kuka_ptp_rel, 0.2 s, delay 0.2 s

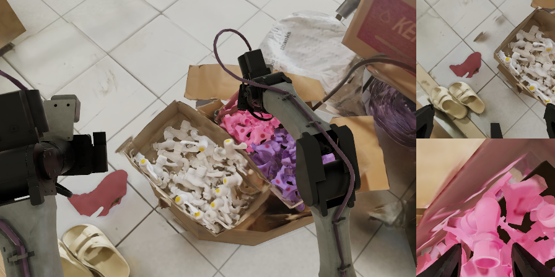R joints 16 137 109 -41 11 24, 530 -103 402, 40 -7 -91, -17 -99 1, 41. L joints 14 74 92 -78 5 11, 275 282 680, 50 2 -87, 3 -100 -1, 90. Camera 10 50 1299, 42 -2 -91, -2 -100 1

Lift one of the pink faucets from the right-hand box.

R: PTP_REL {A1 0.03, A2 0.18, A3 0.33, A4 -0.33, A5 0.55, A6 -0.14}
R: GRIP(0.0)
